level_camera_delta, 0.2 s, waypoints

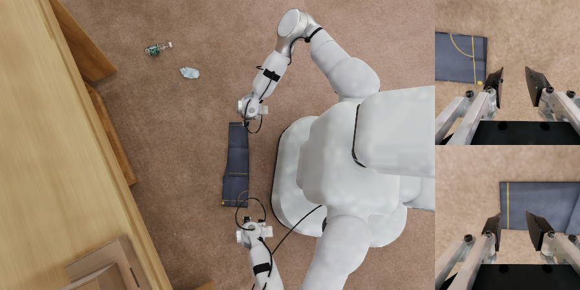R 146 1348 366, 0 100 0, 1 0 -100, 31. L 139 1275 -165, 1 100 -1, 2 -1 -100, 31. Camera 1441, 0 98 18, 100 0 0

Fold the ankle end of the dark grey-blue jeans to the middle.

R500502510500500500501 L500500500500500500501
